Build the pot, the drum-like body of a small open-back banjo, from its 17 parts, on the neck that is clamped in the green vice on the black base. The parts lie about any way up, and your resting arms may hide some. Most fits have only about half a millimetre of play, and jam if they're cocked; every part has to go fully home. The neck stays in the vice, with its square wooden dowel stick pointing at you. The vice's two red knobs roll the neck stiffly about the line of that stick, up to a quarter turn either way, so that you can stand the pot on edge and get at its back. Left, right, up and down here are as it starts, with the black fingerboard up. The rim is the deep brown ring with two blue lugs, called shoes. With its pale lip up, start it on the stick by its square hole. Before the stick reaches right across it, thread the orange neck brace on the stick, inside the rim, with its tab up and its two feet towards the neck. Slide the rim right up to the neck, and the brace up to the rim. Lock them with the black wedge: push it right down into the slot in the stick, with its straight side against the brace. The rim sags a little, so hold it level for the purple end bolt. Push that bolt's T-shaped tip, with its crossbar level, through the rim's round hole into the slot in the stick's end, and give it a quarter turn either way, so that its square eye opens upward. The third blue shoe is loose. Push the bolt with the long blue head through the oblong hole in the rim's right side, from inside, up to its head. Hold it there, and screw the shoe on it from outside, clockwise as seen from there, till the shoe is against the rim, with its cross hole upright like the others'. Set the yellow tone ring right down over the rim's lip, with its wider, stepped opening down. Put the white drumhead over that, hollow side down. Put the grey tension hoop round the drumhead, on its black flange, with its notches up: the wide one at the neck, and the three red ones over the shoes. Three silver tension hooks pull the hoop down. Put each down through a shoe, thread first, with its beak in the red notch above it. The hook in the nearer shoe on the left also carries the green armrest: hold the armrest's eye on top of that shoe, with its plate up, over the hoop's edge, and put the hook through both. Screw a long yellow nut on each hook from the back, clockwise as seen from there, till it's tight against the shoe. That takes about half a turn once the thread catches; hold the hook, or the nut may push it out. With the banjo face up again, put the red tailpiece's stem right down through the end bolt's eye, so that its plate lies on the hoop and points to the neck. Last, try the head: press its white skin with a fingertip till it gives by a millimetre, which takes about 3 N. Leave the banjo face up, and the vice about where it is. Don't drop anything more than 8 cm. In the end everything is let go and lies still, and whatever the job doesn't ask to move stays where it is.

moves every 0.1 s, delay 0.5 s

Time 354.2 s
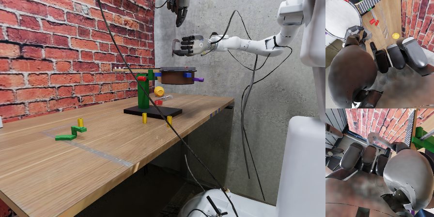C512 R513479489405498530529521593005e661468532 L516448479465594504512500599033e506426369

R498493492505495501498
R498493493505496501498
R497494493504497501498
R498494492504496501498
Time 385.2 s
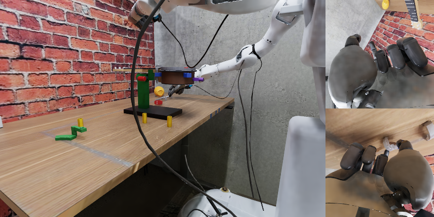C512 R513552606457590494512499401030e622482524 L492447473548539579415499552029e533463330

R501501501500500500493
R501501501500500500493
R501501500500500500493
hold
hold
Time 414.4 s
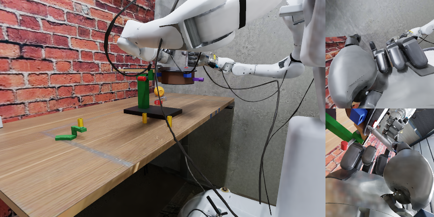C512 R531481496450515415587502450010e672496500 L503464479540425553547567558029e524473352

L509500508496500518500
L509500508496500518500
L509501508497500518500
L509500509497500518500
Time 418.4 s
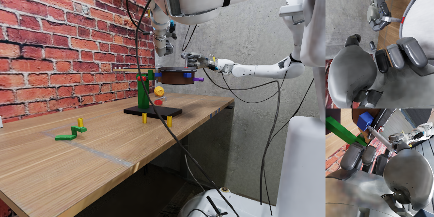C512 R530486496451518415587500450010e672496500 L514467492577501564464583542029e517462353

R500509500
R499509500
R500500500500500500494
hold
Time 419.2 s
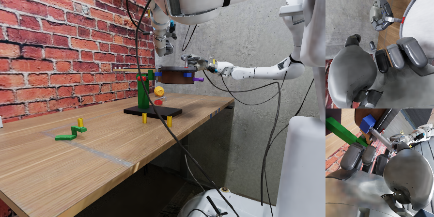C512 R530488496451517415587501450010e671497499 L514467492577501564464583542029e517462353

R500500500500500498494
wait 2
R500501500
R500504500
R500504501
R500505500
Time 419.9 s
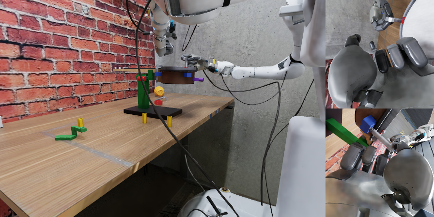C512 R530488496451517415587500450010e671497499 L514467492577501564464583542029e517462353

R500506500
R500505499
R499506499
R500506499
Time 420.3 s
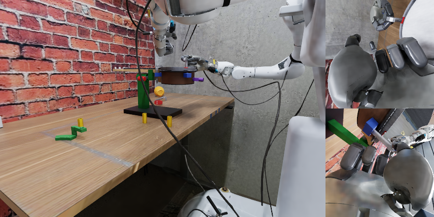C512 R530489496451518415587499450010e671497499 L514467492577501564464583542029e517462353

R500505499
R500505500
R500507499
R499506499
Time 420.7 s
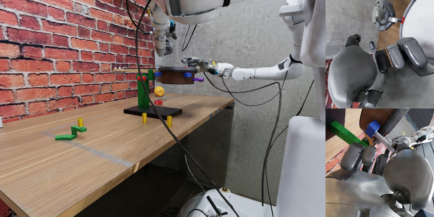C512 R530491496451518415586499450010e671497499 L514467492577501564464583542030e517462353

R499506499
R500506499
R500505500
R500505499
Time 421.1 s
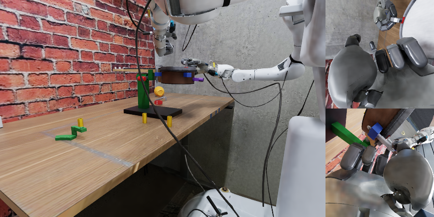C512 R530493496451518415586500450010e671498498 L514467492577501564464583542030e517462353

R500507499
R499507499
R499507499
R500507500
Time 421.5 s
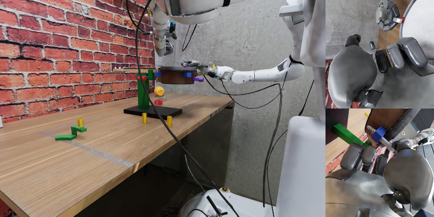C512 R530496496451518415586500450010e670498498 L514467492577501564464583542030e517462353

R500505500
R500504499
R500503499
R500503499
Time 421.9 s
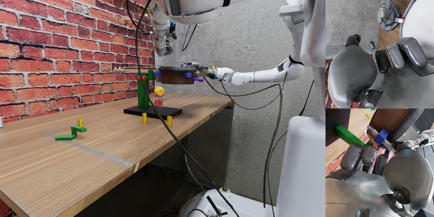C512 R530498496451518415586499450010e669499497 L514467492577501564464583542030e517462353

R499503500
R499503500
R500503499
R500503499
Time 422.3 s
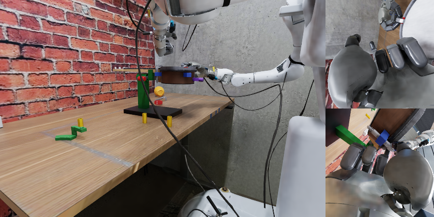C512 R530499496451517415587500450010e669499497 L514467492577501564464583542030e517462353

R500502499
R500502499
R500502499
R500502500
R500502500
R500502500
R500502499
R500502499
R500502500
R500502500
R500502500
R500502500
R500502499
R500502499500500499514
R500502500500500499511
R500502500500500499507
hold
R500498499
R500497499
R500497500500500501507
R500497500500500501507
R501495501
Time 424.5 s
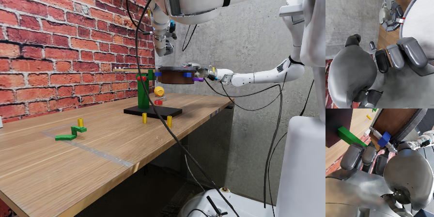C512 R530500496451518415586499450015e669499497 L514467492577501564464583542030e517462353

R501494501
R503490504
R504487507
R506484510
R507481511
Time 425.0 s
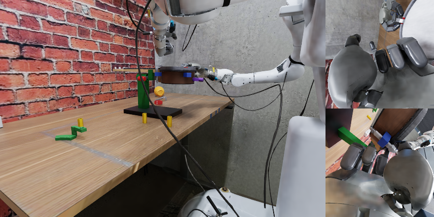C512 R530500496451518415586499450020e669499497 L514467492577501564464583542030e517462353

R504487507
R502493503
R501497500
R500497500
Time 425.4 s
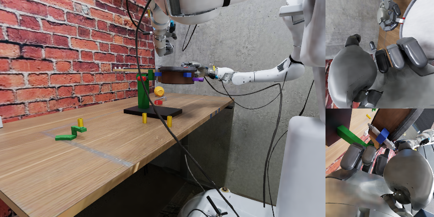C512 R531497498451518415586498450020e670498498 L514467492577501564464583542030e517462353

R500496500
R500496500
R500496500
R500496500
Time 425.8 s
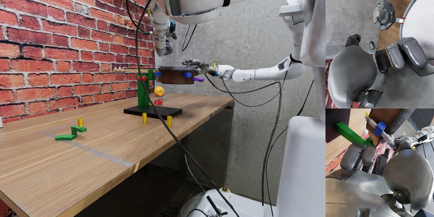C512 R533494500451518415586499450020e672497499 L514467492577501564464583542030e517462353

R500496500
R500497500
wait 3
R500497513500502498500 L490505491499498496511
R500495526501505497500 L479511482498496491511
R500494534502507496500 L470515477498494489506
R500497521501505497500 L480509486499496493500
R497504520502506496500 L481509486499496493500
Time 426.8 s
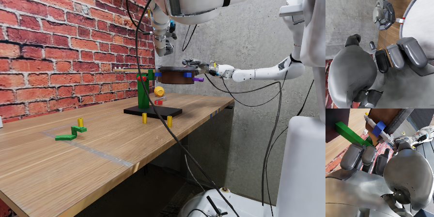C512 R533493500451518415587499450020e672497500 L514467492577501564464583542030e518462352

R493512525502509494500 L478510481499495490500
R491514532502511494500 L470515476498493489500
R491514532502511494511 L472516476499493489500
R491516532502511493511 L474517476500493488500
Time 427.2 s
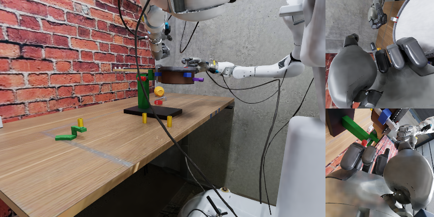C512 R532491509446521418583496445020e673495502 L507471486574494568472588539039e519461348

R492514530503511494506 L476518477499494489500
R492514529503511494500 L478520479499494489500
R491515530503511494500 L480520479500494488500
R491514528503510494500 L483521480499494488500
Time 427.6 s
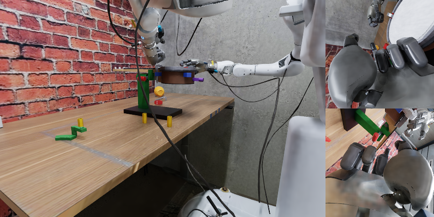C512 R530496519438527426575492434023e674494503 L499475479568485572481591536039e521461344

R492514527503511494500 L485523481499494488500
R492517529503512494500 L487525482500494488500
R492514525502510495500 L489525484500494489500
R492515525502510495500 L489527485500494488500
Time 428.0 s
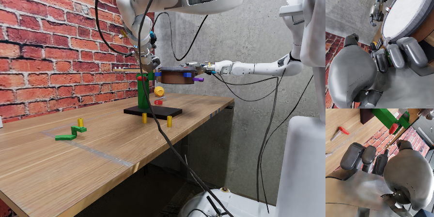C512 R526502532430536438563488423030e673493504 L490482470559475577494594535039e524461340

R492517529503512494500 L489529486501493488500
R493515525502510495500 L490528488501493489500
R493514524502510495500 L492530491502493489500
R493517528503512493500 L489531492502491489500
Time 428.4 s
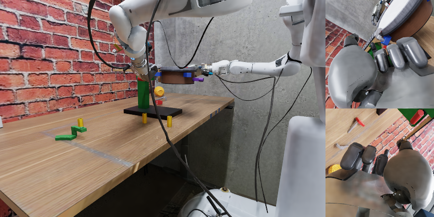C512 R523508544425544451549487414030e670494505 L485490463547466581507594535039e526462337

R494514523503510494500 L491529493502492490500
R493513522503510495500 L491529496502492490500
R493517527503513494500 L489530500503490490500
R494515521502510494500 L491525501502491492500
